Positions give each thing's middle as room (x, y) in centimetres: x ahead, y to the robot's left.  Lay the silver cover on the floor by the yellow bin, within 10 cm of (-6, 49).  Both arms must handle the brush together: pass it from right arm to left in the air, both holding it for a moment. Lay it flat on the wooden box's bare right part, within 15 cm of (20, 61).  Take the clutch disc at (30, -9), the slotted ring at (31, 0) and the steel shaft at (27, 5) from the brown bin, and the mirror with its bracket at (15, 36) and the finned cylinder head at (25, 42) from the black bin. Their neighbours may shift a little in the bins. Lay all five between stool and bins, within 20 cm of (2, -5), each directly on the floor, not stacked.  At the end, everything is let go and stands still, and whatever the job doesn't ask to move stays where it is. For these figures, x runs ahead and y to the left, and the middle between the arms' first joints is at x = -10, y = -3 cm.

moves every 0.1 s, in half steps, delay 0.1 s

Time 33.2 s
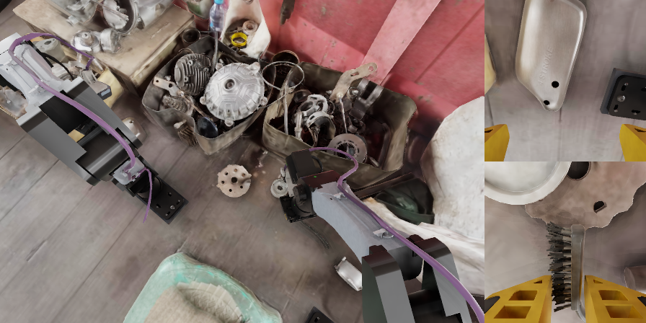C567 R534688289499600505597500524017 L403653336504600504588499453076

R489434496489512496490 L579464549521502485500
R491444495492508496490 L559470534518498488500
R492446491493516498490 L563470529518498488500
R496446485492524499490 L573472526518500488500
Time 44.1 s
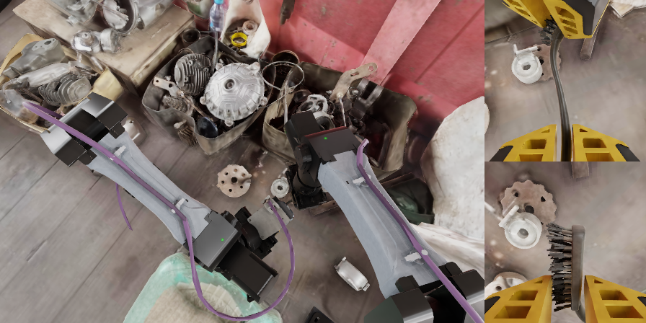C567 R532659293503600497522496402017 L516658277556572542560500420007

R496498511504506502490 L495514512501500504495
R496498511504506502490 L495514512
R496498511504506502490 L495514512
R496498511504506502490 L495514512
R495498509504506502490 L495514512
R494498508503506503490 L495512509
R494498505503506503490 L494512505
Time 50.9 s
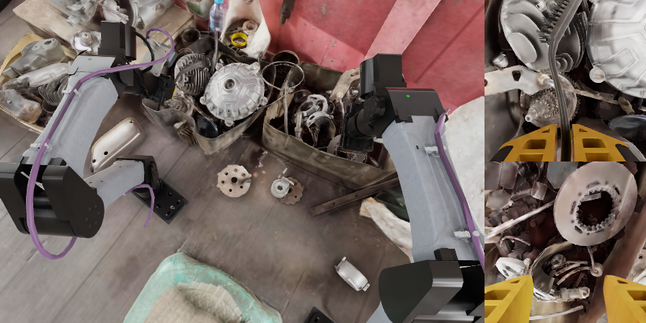C567 R562643328512593533484535408044 L448648365531582549589494454007

R537540504488482473500 L468456578528508500495
R537540504488482473500 L455460586528504500495
R537540504488482473500 L464460573527506501495
R537540504488482473500 L466458575527508501495
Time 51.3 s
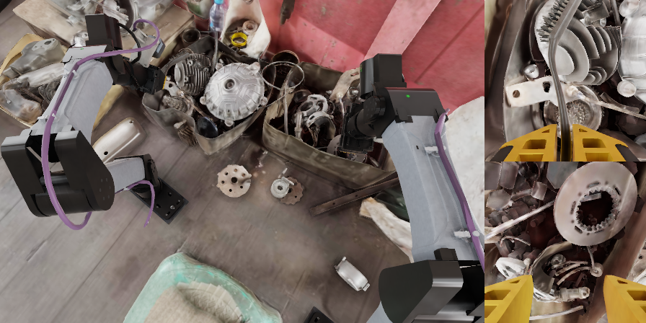C567 R562644328512593533485535408044 L440651372529581550591493459007

R535538502487482475500 L464452582530508502495
R527528501489482478500 L450454593530504502495
R518512500494484484500 L462454580530506502495
R513500500497486487500 L462454580530506502495
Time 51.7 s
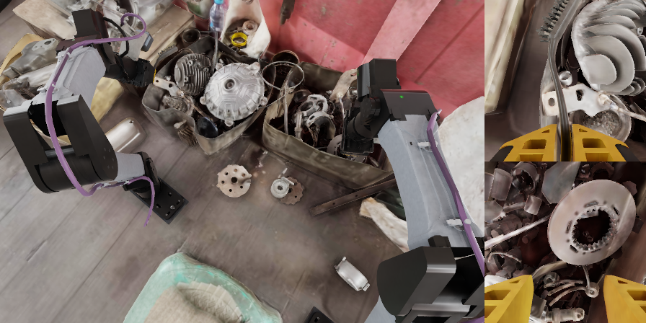C567 R565649328517594530489532406044 L432652380527581552593493463007

R510498500498486488500 L459454585530506502495
R512496498498486488500 L447458596528504503495
R512496498497486490500 L459458583528506506495
R512496498497488490500 L461462581528506506495
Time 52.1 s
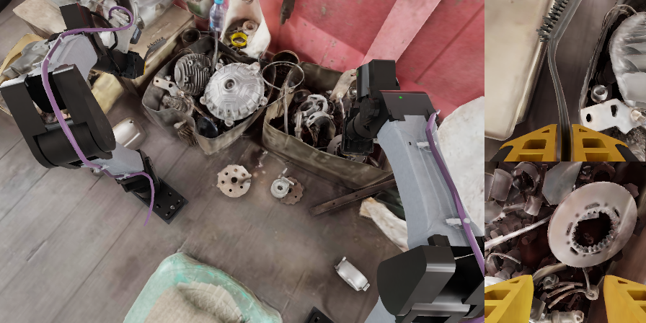C567 R565649328517594530489532406044 L424653388526580555594492467007

R510494500497488490500 L459466585528506506495
R509494498497488490500 L454470589527506504495
R509494498497488490500 L459482588525506505495
R509494498497488490500 L469486582525510505495
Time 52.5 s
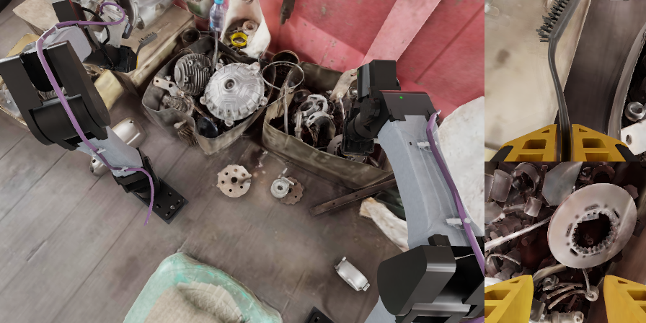C567 R565649328517594530489532406044 L416657395524579556595493470007

R509494498497488490500 L480482571525512505495
R509494498497488490500 L485482567526512507495
R507494499497488490500 L488478561526512507495
R504496499499490493500 L490480560525512505495
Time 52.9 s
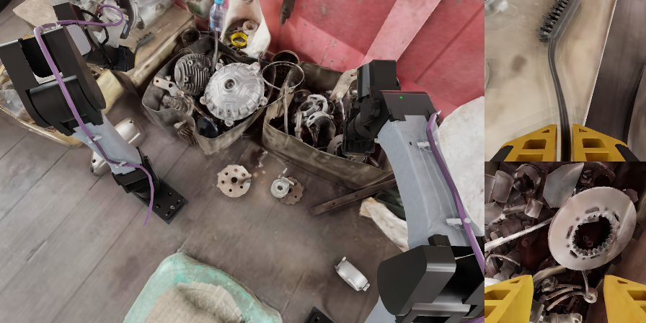C567 R566649328519594530493532405044 L414661399524578557595493470007

R502496499499494496500 L493480552522510505495
R502496499 L494482543519510505495
R500496500 L496486537518508506495
R500496500 L497490534515508506495
